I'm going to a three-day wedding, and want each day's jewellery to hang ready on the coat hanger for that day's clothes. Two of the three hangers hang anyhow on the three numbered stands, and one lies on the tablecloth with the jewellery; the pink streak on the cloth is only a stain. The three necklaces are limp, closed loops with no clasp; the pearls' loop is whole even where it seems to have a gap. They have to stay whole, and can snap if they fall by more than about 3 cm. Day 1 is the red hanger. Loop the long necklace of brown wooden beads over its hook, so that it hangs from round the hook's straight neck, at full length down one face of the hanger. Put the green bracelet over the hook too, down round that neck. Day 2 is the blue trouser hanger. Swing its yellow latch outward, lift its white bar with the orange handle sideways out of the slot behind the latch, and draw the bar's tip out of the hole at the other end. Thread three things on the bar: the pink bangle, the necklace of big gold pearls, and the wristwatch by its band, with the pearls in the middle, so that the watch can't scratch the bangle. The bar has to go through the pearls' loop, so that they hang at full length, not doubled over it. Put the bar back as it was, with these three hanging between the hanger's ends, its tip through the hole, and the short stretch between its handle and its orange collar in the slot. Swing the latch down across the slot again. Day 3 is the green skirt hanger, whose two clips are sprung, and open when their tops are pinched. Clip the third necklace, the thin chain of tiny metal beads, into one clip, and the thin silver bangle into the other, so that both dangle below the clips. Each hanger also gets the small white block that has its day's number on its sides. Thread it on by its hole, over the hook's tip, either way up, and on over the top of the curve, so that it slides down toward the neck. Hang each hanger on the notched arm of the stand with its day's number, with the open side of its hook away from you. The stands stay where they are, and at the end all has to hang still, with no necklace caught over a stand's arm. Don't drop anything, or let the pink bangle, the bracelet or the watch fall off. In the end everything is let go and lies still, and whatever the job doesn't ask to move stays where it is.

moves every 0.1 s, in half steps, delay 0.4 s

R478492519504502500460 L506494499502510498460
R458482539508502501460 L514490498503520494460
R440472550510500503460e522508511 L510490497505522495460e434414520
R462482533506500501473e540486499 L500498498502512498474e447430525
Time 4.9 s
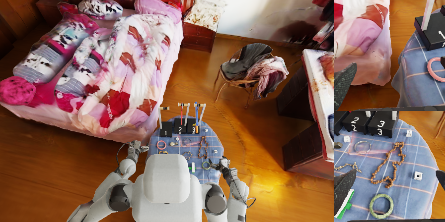C558 R577815348481558579597499525101e562775203 L444815379512559580599500485100e376774248

R455486528504498501485 L503500496502514500486
R452484536506502501493 L511492495503520496494
R440474550510502503500e527516523 L509492495503522496500
R460480531506500501500e544496511 L500496500502512498500
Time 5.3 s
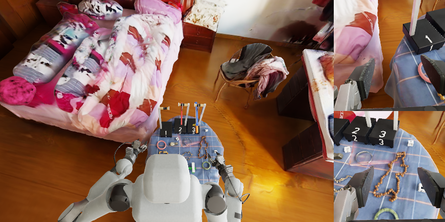C558 R570812356482554582597498523052e563777205 L447813379525556579596496473051e369765250

R455484528506496501500 L502498500501512496500e483466508
R452482538508500501500 L512492497503518494500
R440474550510502501500e523532539 L508492497505522495500
R460480531506500501500e535512526 L502496498504514498500
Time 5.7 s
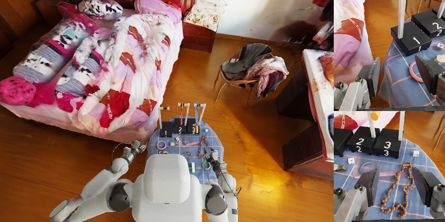C558 R562809363483550585598497521046e567779208 L450811379536553577592494461046e363755252

R455482528506498501500 L500498500502512498500
R455482540508502501500 L510492497503518496500
R438474550508502503500e511544555 L510490499505522495500
R460482531506500503500e525522539 L502498502502512498500
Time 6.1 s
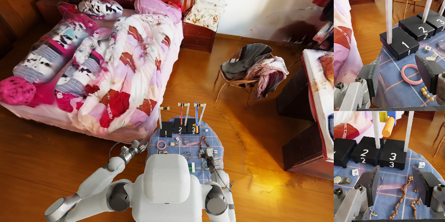C558 R554805370484546587598497520046e571783213 L453809378548548573586491449046e360749254

R457484529506498501500 L502496502502512498500
R457484540506502501500 L512488499505520493500
R442476550508502503500 L510488501505522493500
R461486531506500501500e516522544 L500498504502512498500
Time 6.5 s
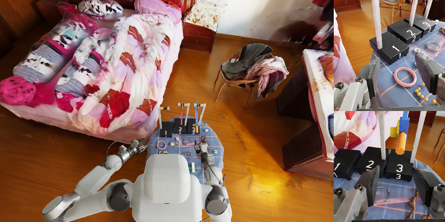C558 R545801378486541590598496517046e573790222 L456807377560545567578489438046e359746257

R461486531506500501500e522518546 L504494503504512498500
R455484540508500499500 L512488499505520495500
R443480545508500501500 L510490501505520495500
R461488531 L502494504504512498500
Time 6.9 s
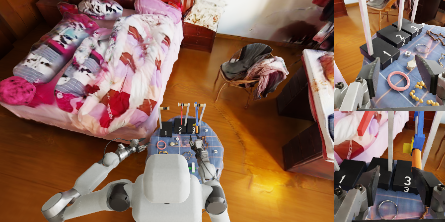C558 R538798385487537592599496516046e572795230 L457805377568541561570488429046e358745259

R469490524504500501500e511514543 L504496501502510498500
R475490523506502501500e519510542 L506494499504512498500
R470492522 L504494503504510498500
R474494519 L502496504502508498500
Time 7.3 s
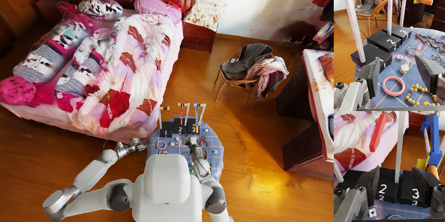C558 R529795392487533594599495515046e573800239 L460803376577537553560488421046e358746263

R482492516502500500500 L502496502502506498500
R486494514e522502528 L502498502502504498500
R489498509502500500500e529498527 L502498502502504498500
R489496509 L502498502
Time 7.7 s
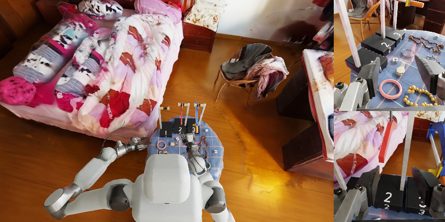C558 R525793396488531594599496514046e574802246 L461802375581534547554488416046e358748265

R489498509502500500500 L500498502502504500500
R489496509 L502498500
R489498507e519498522 L500496502502504498500
R495498505e522496517
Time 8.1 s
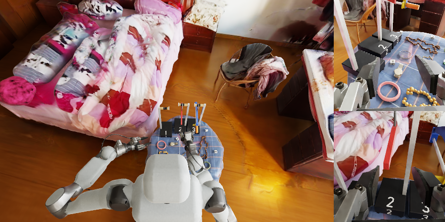C558 R523792398489529595599495513046e575803251 L462802375583533545551488415046e358750265

R496500502
hold
hold
hold
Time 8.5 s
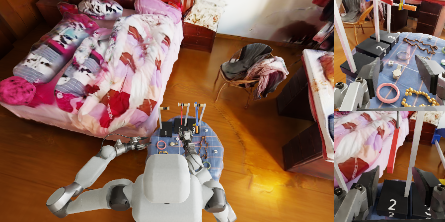C558 R521791400489529595599495513046e576803254 L462801375584532543549488413046e359751266

hold
R497506527500502502500
R496514551
R495518561498504502500
R497516555e499506561
R495512541e515500553
R498508532
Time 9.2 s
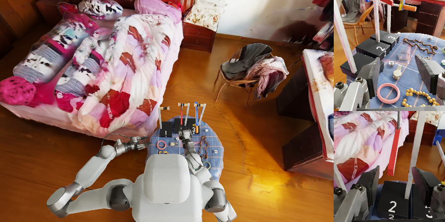C558 R521793405489528595599496512046e576804258 L462801375584532543549488413046e359751266

R495508527498502500500
R497508525
R496506521e518494532
R498506516e530490531
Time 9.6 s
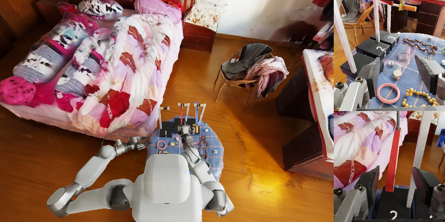C558 R520795413491529595599496511046e575805268 L462801375584532543549488413046e359751266

R500502514
R497504510
R503502506500502500479
R506502501500502500479e528488515
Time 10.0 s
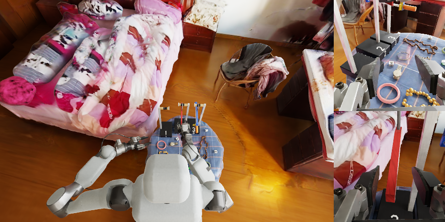C558 R520796417492530595599497510046e576805273 L462801375584532543549488413046e359751266

R506500499500500500484e538484515
R506498501500498498470
R500498500500500500474
R498498500500500500484
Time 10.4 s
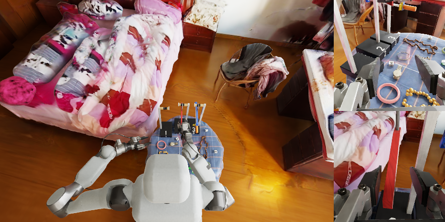C558 R520797419492530595600498509029e579804275 L462801375584532543549488413046e359751266

R498498500500500500491
R498498500500500500491
R498498500500500502490
hold
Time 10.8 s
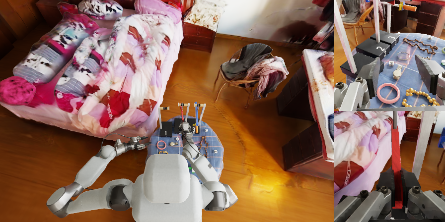C558 R521797419492530595600497509010e582802277 L462801375584532543549488413046e359751266

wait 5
R496480499
R492462499
R474462503502494500490e508492533
R460478505502492500490e515488538
R452494500502488498490
R447498496502486498490
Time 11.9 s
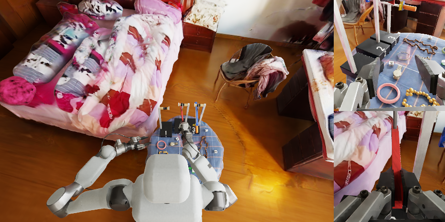C558 R520795418492531595600497509010e582802278 L462801375584532543549488413046e359751266

R475500477500480498490
R497500460500474498490e599444486
R518498453502472498490e620426475
R512496452502470498490
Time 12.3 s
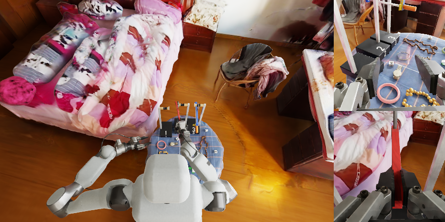C558 R510792418482530594598498519010e588798282 L462801375584532543549488413046e359751266

R512498452500468498490
R513498456500466498490
R515500460502466498490
R515502462502464498490
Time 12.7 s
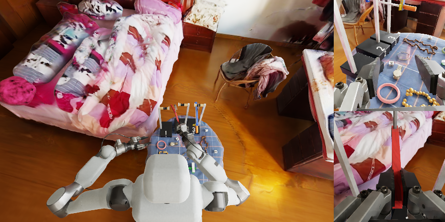C558 R511792410466530589593498537010e602789279 L462801375584532543549488413046e359751266

R519510461500464496490
R519510461500466496490
R517512458500466498490 L510494499501514496500
R514514454500466500490 L520488496505526491500
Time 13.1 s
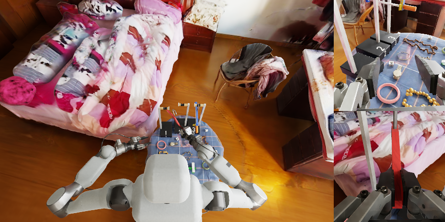C558 R511791400443529577580498560010e616774274 L462801375584532543549488413046e359751266

R516518454500466498490 L519484504507530491500
R514518452500466498490 L519484504507530491500
R512516454500466498490 L517482506509530489500
R512516452500464498490 L517482504509530489500
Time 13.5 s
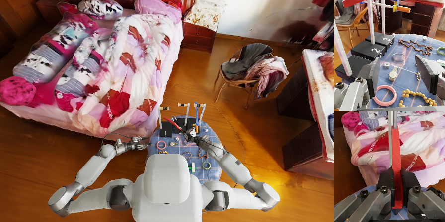C558 R512792390424529559561497579010e624762272 L465800373589529535539488409046e361756269

R513514458500468498490 L515484506507526491500
R512514468500474498490e493514511 L513486506505522493500
R507510475500480500490e491518509 L513490504503518494500
R505504491502490502490 L507494505503510496500
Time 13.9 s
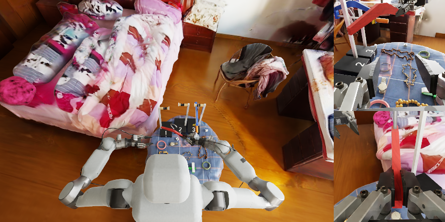C558 R513794377411528536537497593010e626757273 L469797372597520514516491402046e366766279

R505502493502492500490 L504496503502508498500e501494526
R502504486500488500490 L504496501502510498500e497490529
R502504486500488500490 L504496501502510498500
R503506490500492500490 L504496501502508498500
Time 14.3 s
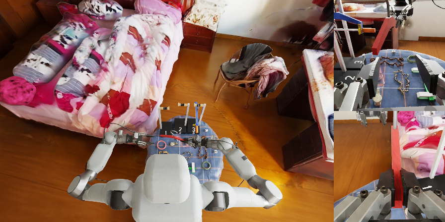C558 R515796371407528523523497597010e625759275 L471794372599516502503493400046e370772287

R503504492500492498490 L506494499502506498500
R503504490500492498490 L504496501502506498500e496488521
R501504492500492500490 L504496501502508498500e495484525
R501506490500494500490 L500500500500506500500
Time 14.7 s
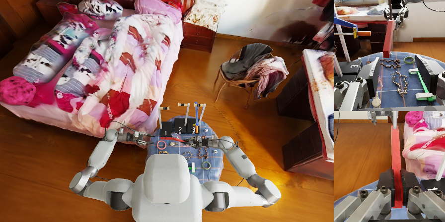C558 R515797368405528515515497599010e624761277 L473794372599514494495495400046e371771293

R501504496
hold
hold
hold
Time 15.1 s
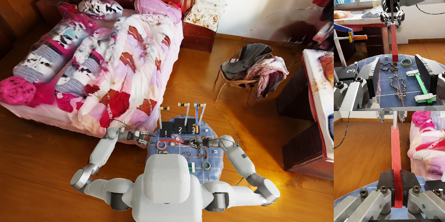C558 R515797366405528511510497599010e624761278 L473793372599513490491496400046e371771296

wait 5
L526502497
L552506494
L565506486
L557504487498502500500e506502515
L543504491e502496514
L525504491
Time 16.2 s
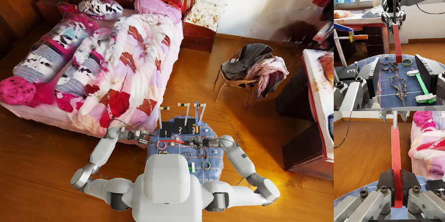C558 R515797366405528510510497599010e624761278 L479794372599513491492496400046e372771297

L519502494500502502484
L524502495500502502484
L526500497500500500488
L522502495
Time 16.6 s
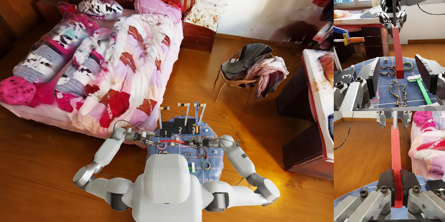C558 R515797366405528510510497599010e624761278 L486794370599513490491495401046e373772299

L518504496e499494508
L517506494e499494510
L515502494
L514500496
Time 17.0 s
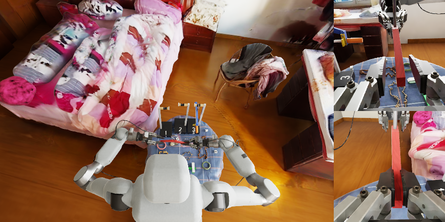C558 R515797366405529510510497599010e624761278 L490795370599514491491495401030e374772300

L508500499500502502470
L506500499500502502470
L502500500500500500480
L502502500500500500490
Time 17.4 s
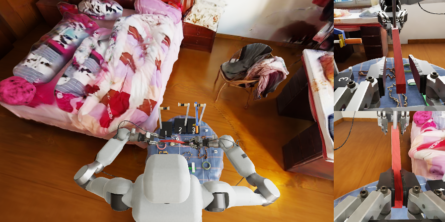C558 R515797366405529510510497599010e624761278 L492795369599514490491495401030e374772301

L502502500500500500490
L502502500500500500490
hold
hold
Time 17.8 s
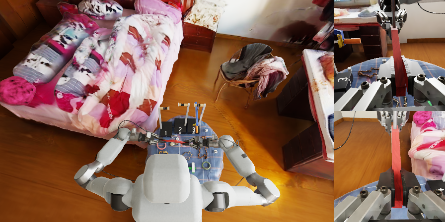C558 R515797366405529511510497599010e624761278 L493795369598514490490495401010e374772301

hold
hold
R498500500500500500524
R498500500500500500524
R498500500500500500521
R498500500500500500507
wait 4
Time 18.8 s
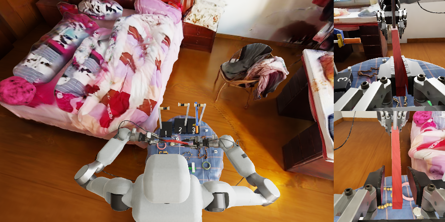C558 R515798366405529511510497599033e625760277 L493795369598514490490495401010e374772301

R528490497
R558482493
R578482496
R550492500
R551498504497508494500
R565498504495516491500
R567500504497516490500
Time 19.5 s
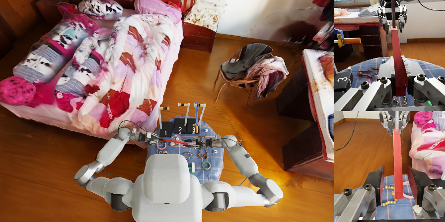C558 R523794364405528510509497600033e627755275 L493795369598514490490495401010e374772301

R547514504494520487500e517418478
R537526509492526483500e514394486
R535530506492530481500 L503500488489496509490e481476496
R534536502490530481500 L507500473478492519490e470464490
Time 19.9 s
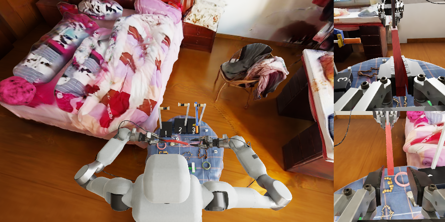C558 R535794366407533517518498598033e631741272 L493795369598514490490495401010e374772301

R534548494488528483492 L507498461475494525490
R534548496488530485492 L509496459475496523490
R536552496488532487493e487428522 L507494461477494523490
R536554496488532487500e488448518 L508496463477494523491
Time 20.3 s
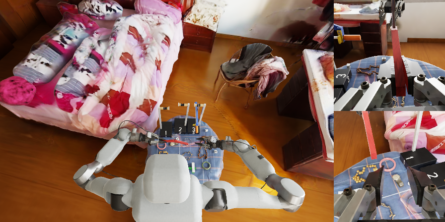C558 R543799370418545535539499592033e632720271 L493796367598520492495486401010e372769300

R535562494488534487500 L508496463477494523490
R535562492489534489500 L508496465475494523490
R535564490489532491500 L508496465477494523491
R535566492491532493500 L508494467478494521490e490466517
